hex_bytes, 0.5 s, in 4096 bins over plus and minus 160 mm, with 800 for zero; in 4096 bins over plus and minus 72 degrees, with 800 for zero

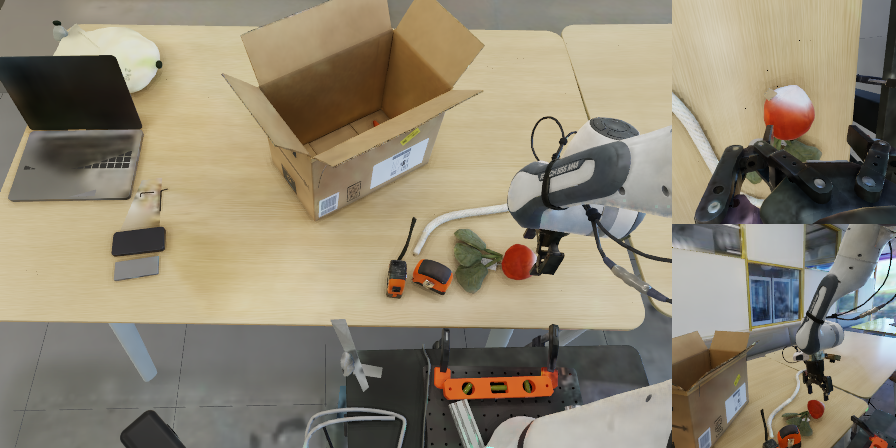R 407 873 377, -1 99 -17, -10 -17 -98, 87. Camera 972, 1 89 46, 100 -1 0

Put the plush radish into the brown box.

8077FA7F57FC7FC80A03A
